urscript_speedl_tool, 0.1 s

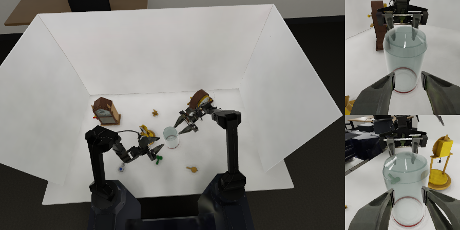R 10 963 500, -80 26 -54, -56 -1 83, 41. L -91 975 429, 81 27 53, 55 -1 -84, 40. Camera 1092, -2 85 53, 100 2 0

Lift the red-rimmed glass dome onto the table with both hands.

speedl(in_tool([0.004, 0.002, -0.006, -0.04, 0.02, -0.03]), a=5) # right
rq_move(103) # right
speedl(in_tool([0.001, 0.001, -0.007, 0.03, 0.00, -0.01]), a=5) # left
rq_move(103) # left
